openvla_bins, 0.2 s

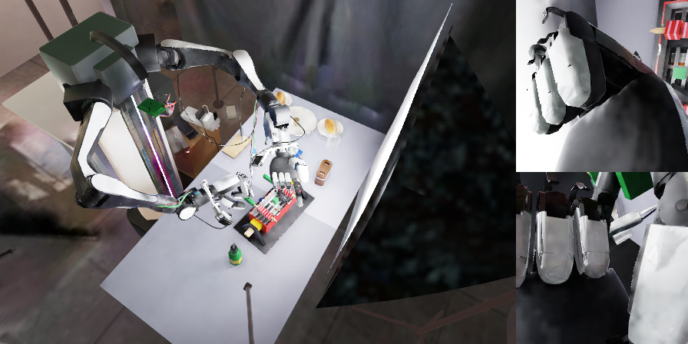R -42 103 1222, 46 36 81, -62 79 0, 28, tips 33 97 72, 35 42 77, 22 74 4, 40 70 -7, 51 71 -24. L 125 57 988, 71 49 -50, -3 74 68, 79, tips 30 -120 86, 32 -15 90, 20 -70 21, 33 -71 6, 48 -69 -7. Camera 1161, 0 -56 -83

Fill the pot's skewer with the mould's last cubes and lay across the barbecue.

123 116 109 127 129 127 92 128 128 128 128 128 128 128 128 128 128 128 128 128 128 128 128 128 128 128 128 128 216 128 128 128 128 128 128 128 128 128 128 128 128 128 128 128
